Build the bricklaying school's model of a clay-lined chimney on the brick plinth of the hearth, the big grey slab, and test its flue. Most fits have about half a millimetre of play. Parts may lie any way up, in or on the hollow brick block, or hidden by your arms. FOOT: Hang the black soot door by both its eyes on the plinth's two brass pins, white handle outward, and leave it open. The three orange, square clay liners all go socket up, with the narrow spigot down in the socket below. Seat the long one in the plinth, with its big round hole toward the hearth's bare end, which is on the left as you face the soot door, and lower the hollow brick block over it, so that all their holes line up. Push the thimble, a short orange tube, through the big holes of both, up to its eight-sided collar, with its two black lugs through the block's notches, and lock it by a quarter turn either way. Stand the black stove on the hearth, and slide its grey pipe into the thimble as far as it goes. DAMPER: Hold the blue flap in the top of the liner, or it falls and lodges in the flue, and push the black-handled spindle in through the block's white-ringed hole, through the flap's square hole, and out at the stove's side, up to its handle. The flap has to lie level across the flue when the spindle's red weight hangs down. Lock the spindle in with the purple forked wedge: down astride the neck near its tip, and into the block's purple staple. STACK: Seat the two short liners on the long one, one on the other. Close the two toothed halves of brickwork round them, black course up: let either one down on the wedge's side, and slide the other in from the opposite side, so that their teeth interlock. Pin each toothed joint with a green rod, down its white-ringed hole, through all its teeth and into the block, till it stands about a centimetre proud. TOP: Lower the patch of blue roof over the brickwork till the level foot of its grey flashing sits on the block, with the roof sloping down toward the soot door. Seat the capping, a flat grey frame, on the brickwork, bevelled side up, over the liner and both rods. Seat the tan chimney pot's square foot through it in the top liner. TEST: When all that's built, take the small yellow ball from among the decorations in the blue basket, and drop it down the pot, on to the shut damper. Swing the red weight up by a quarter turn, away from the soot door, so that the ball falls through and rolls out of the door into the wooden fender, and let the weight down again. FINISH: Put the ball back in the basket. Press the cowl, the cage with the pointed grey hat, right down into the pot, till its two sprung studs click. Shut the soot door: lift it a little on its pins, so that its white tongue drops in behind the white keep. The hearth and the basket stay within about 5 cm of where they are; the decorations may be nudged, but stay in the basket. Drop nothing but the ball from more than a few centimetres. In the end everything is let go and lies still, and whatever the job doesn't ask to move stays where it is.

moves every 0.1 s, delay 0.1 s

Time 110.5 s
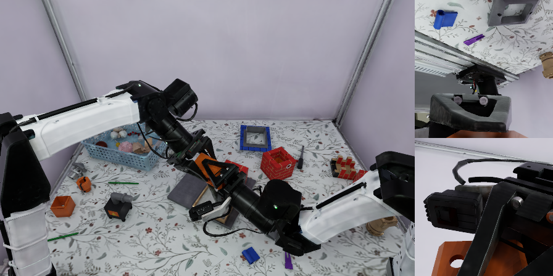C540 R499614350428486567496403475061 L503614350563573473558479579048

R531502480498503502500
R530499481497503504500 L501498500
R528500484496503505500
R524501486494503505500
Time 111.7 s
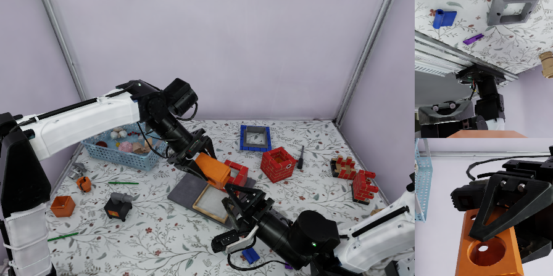C540 R511617334428489569505401490061 L504613350564573473558478579048

R522519493484502503500
R522522495482501503500
R523524497480500503500
R524525501477499504500
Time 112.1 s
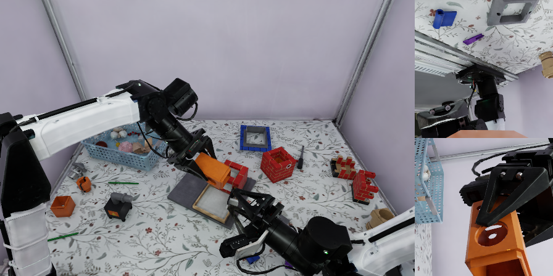C540 R515619330428494569512401504061 L504613350564573473558478579048

R525524504475498505500
R524523509474497507500
R523524514473496508500
R521526520473495508500
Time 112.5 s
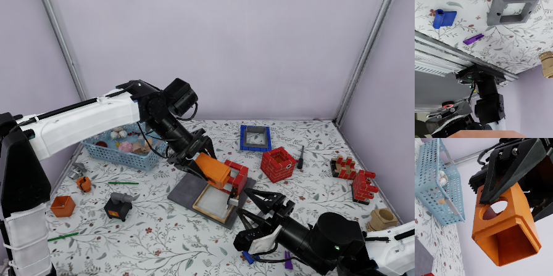C540 R520619331427500568522406524061 L504613350564572473558479579048

R519526523473494509500
R518526528474494509500
R517525530474494510500
R516527531476495509500
